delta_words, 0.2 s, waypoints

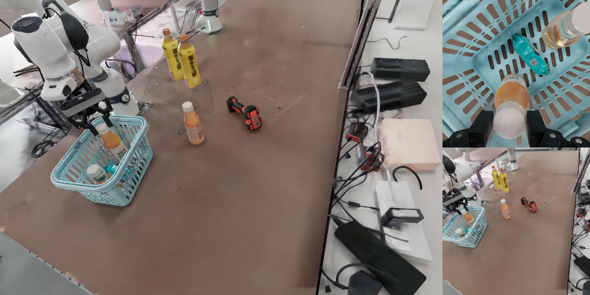R -492 525 590, 1 100 1, -75 1 -66, 39. Camera 718, -8 75 65, 99 11 0

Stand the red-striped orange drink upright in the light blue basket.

R right 1 up 7 tipaway 0 open 24
